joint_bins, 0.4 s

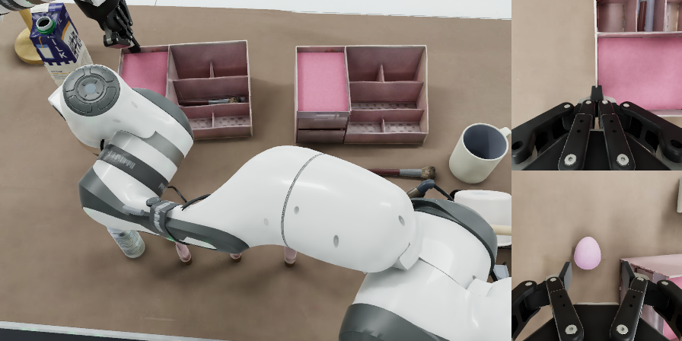R joints 54 58 8 -50 -18 129 -32, 468 344 77, 29 27 -92, 94 11 33, 62. L joints 7 29 -14 -87 -9 117 85, 702 346 114, 3 -26 -97, -99 -12 0, 3. Camera -5 -3 863, 50 8 -86, 9 -99 -4

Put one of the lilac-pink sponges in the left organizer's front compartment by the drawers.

128 127 128 126 129 130 127 182 128 128 128 128 128 128 128 0
